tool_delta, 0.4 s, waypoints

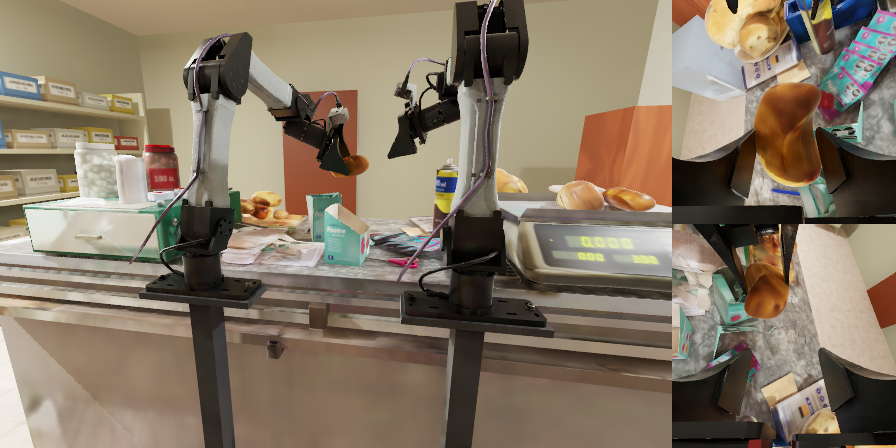R 160 -19 870, -83 32 46, 32 -41 85, 80. L 34 28 903, 91 40 4, -16 45 -88, 67. Camera 243, 0 22 97, 100 0 0

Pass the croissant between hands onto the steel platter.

R511499505503508498499 L525476495505504515493
